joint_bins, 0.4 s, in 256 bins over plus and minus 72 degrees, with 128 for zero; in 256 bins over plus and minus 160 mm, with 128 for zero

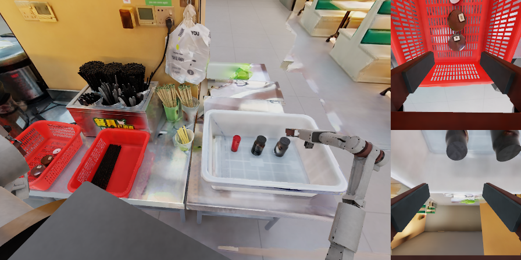R joints 133 -105 -79 -70 3 67 152, 802 -131 211, 71 29 -65, -38 92 -1, 76. L joints -79 -46 29 -90 -34 121 33, 201 901 169, -1 0 -100, 25 -97 0, 69. Torso joints 632. Base. Head 26 47. Camera 107 27 804, 62 30 -73, 44 -90 1

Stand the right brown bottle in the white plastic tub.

128 128 128 127 128 129 128 252 128 129 128 128 128 129 128 227 128 128 128 128 128 128
